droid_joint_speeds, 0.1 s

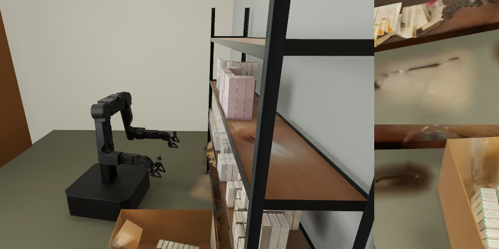R joints -5 8 0 -86 -1 0 34, 602 -267 -140, 83 -8 -54, -2 -99 12, 99. L joints 5 -8 1 86 0 1 -35, 599 277 -138, 83 11 -55, 4 -99 -13, 99. Torso joints 180. Base. Camera 1094 -1831 854, -18 92 -34, 98 19 0

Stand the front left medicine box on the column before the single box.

[0.00, 0.00, 0.00, 0.00, 0.00, 0.00, 0.00, 0.01, 0.00, 0.00, 0.00, 0.00, 0.00, 0.00, 0.00, 0.01, 0.000, 0.048, -0.009, 0.05]
